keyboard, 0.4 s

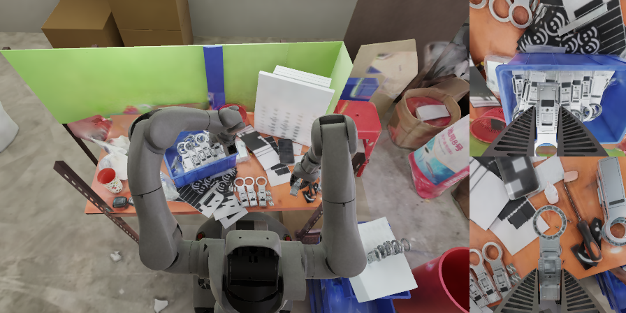R 283 1150 587, -11 99 2, 93 11 -34, 35. L -88 1047 747, -25 90 35, -90 -7 -44, 37. Camera 1246, 0 84 54, 100 0 0

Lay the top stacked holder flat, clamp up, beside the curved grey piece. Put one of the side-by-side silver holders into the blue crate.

R> a5 f35 s5 i1 q7 x35 L> a9 f22 w5 x37
